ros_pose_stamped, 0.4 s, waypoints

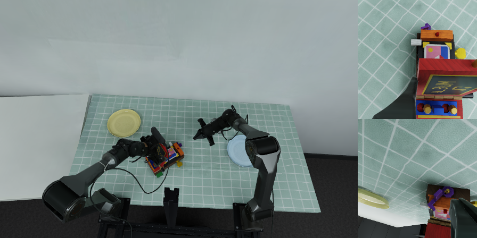R 340 -56 77, -13 62 -77, -86 -46 -22, 0. L 226 116 148, 32 -43 -85, -80 -60 0, 86. Camera -141 30 1025, 53 1 -85, 6 -100 3
right_pose: {position: {x: 0.3400, y: -0.0556, z: 0.0767}, orientation: {x: -0.825, y: 0.455, z: 0.221, w: 0.254}}
right_gripper: {position: 0.0000}
left_pose: {position: {x: 0.2258, y: 0.1157, z: 0.1476}, orientation: {x: 0.860, y: -0.428, z: 0.249, w: 0.124}}
left_gripper: {position: 0.0860}

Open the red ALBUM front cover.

right_pose: {position: {x: 0.3401, y: -0.0556, z: 0.0766}, orientation: {x: -0.825, y: 0.455, z: 0.221, w: 0.254}}
left_pose: {position: {x: 0.2187, y: 0.1259, z: 0.1471}, orientation: {x: 0.858, y: -0.427, z: 0.257, w: 0.128}}
left_gripper: {position: 0.0847}
